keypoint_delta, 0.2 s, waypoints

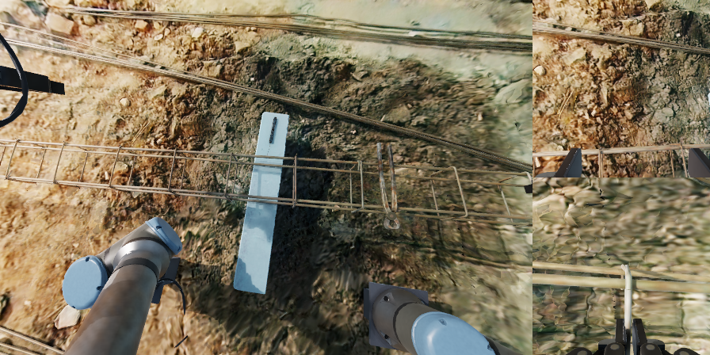R 673 608 150, 0 100 -1, 100 0 -3, 9. L -462 316 299, 8 87 48, 99 0 -15, 87. Camera 689, -7 95 31, 100 7 0

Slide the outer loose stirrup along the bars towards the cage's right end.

R502499501495500500504500500
